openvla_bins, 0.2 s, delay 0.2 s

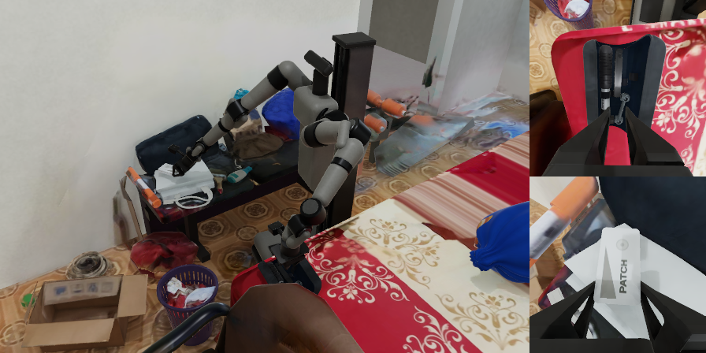R -426 -25 2305, -59 49 64, 40 -51 76, 64. L 78 278 1483, 1 67 74, 88 -35 30, 24. Camera 1386, 0 -83 -56

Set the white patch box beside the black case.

129 128 129 128 128 128 64 128 128 128 129 128 128 66
